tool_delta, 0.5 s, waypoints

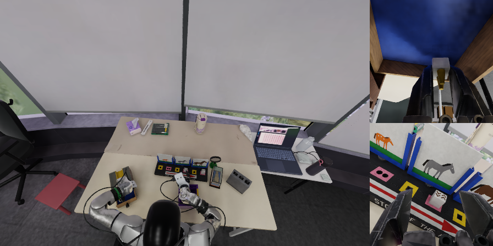R 12 912 398, -11 33 94, 90 -36 23, 54. L -357 978 258, -24 94 -22, 66 -1 -75, 17. Camera 1019, 2 74 67, 100 -3 0

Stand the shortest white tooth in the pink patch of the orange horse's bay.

R535488484529553434501 L554503445495524513483
